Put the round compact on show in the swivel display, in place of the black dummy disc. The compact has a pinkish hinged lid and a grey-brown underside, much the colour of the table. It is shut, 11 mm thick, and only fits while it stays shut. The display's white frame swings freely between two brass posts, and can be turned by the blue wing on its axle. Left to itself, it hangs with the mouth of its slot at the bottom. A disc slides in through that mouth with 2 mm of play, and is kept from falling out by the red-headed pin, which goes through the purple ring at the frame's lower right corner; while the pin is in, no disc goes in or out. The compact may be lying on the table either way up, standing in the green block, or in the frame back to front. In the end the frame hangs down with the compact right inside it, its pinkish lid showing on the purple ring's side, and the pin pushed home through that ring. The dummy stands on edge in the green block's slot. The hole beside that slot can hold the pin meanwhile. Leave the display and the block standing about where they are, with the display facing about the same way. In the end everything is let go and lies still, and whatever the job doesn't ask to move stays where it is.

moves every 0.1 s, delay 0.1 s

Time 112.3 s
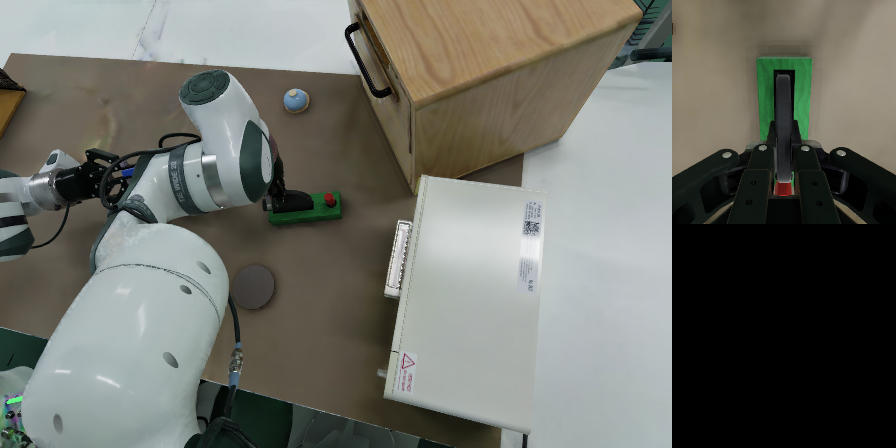C568 R436680330499600498496502600012e446570220 L357663347598501517488434574015e266571263

R499508498
R499505498
R499505498
R499505498
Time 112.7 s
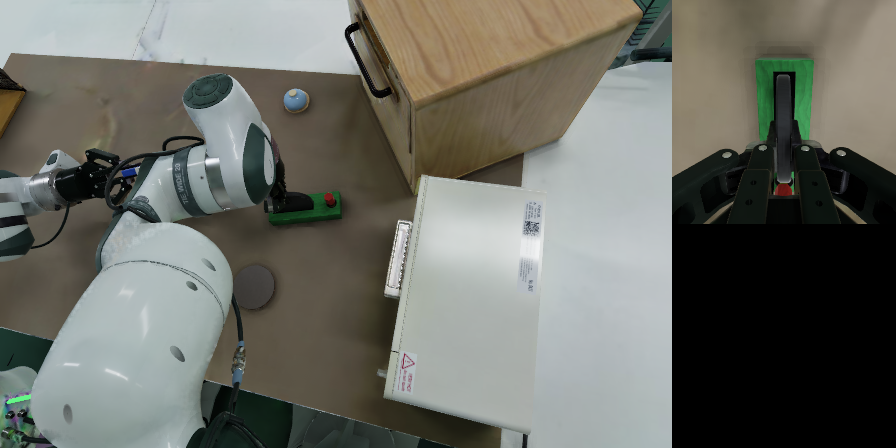C568 R436681330499600498496502600012e446570220 L357663347598501517488434574015e266571263

R499503498
R500501498501500499524
R500501499501500499524
R500501499501500499524
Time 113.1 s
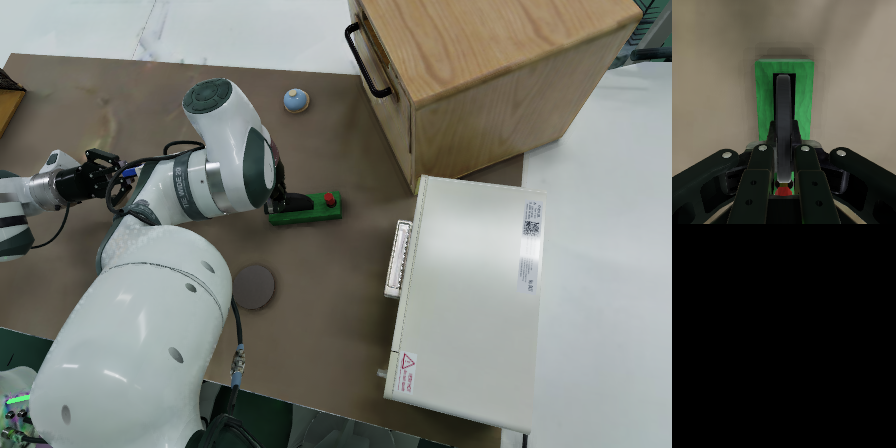C568 R435682330499600499496501600022e446570220 L357663347599501517488434574015e266571263

R501500499500500499514
R502498499
R503497500
R502497500
